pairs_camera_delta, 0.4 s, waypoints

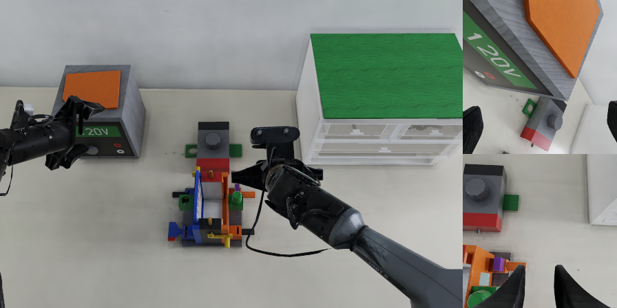R 81 30 744, -2 -11 99, 100 -2 2, 22. L -302 -55 786, 38 -25 89, 47 -78 -42, 99. Camera 865, 0 -51 -86

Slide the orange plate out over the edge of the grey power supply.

R: position x=+68 y=-26 z=+0 rotation rx=-1.3 ry=-1.5 rz=-1.6 grip=+1 | L: position x=-34 y=-21 z=+22 rotation rx=-2.5 ry=-3.3 rz=-12.2 grip=+1
